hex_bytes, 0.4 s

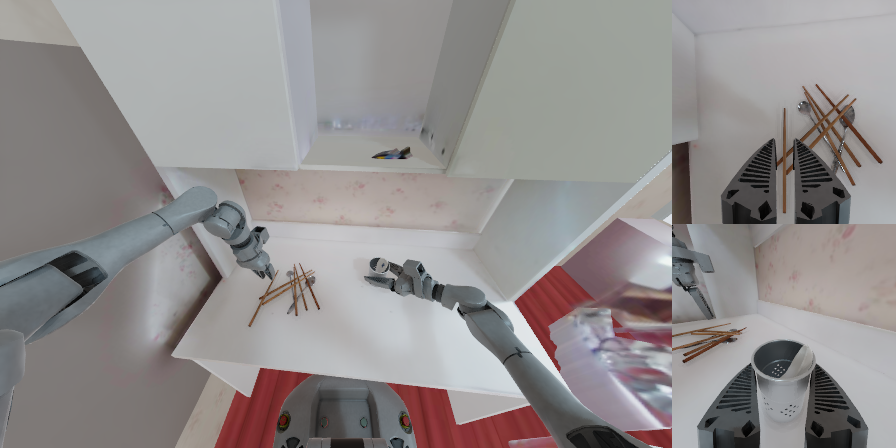R 156 643 491, -68 37 64, 68 -1 73, 101. L -277 625 452, 4 98 17, 98 0 -22, 31. Base. Camera 699, -1 63 78, 100 1 0

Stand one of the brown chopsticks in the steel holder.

7FE8037FE8008008003467878579B67DC7CE816BCC8007FF803
